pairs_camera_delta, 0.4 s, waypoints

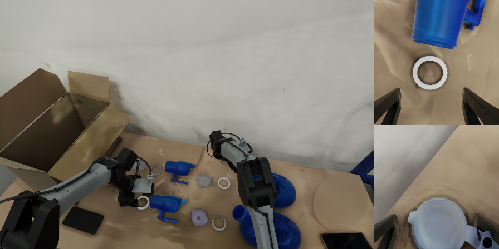R 263 177 986, 66 29 69, 36 68 -63, 86. L -200 294 809, 26 66 71, 2 73 -68, 69. Camera 864, 0 -69 -73

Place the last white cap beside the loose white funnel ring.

R: position x=+2 y=+7 z=+4 rotation rx=-1.0 ry=-0.5 rz=+0.2 grip=+1 | L: rotation rx=-0.1 ry=+0.1 rz=+0.0 grip=+1
